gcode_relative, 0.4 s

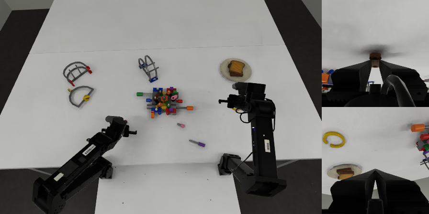R 272 -308 160, 64 16 -75, 1 98 21, 0. L 215 213 16, 64 -9 -76, 14 99 0, 15. Camera -170 9 908, 49 0 -87, -3 -100 -2

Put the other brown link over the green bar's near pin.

T2 G91 G1 X0.8 Y0.0 Z33.0 A-0.1 B-0.1 C0.0 S0.0
